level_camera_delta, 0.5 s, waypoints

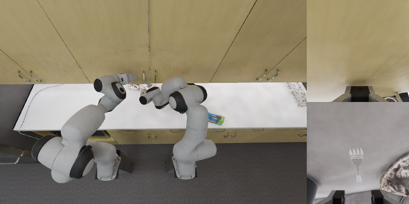R 17 1151 725, 32 67 67, -89 -2 45, 32. L -178 805 634, 39 62 68, 90 -41 -14, 0. Camera 1230, 0 88 48, 100 -1 0

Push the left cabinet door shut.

R499500500499501501499 L502494509503499503500
